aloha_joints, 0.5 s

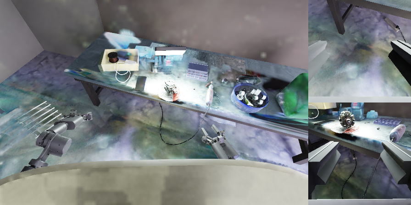R joints -105 57 60 -73 35 -33 -6, 501 -333 87, 94 26 -21, 27 -96 0, 58. L joints -81 -90 105 -100 18 44 -23, 604 412 102, 75 0 -66, 2 -100 2, 78. Torso joints 66. Base. Camera 119 2 865, 59 -3 -80, -2 -100 1
[-1.405, -1.566, 1.825, -1.746, 0.311, 0.774, -0.396, 1.00, -1.837, 1.003, 1.048, -1.270, 0.606, -0.581, -0.106, 0.74, 0.066, 0.000, 0.000, 0.000]

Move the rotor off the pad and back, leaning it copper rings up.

[-1.405, -1.566, 1.825, -1.746, 0.311, 0.775, -0.396, 1.00, -1.837, 1.003, 1.047, -1.270, 0.606, -0.581, -0.106, 0.77, 0.066, 0.019, -0.016, 0.046]
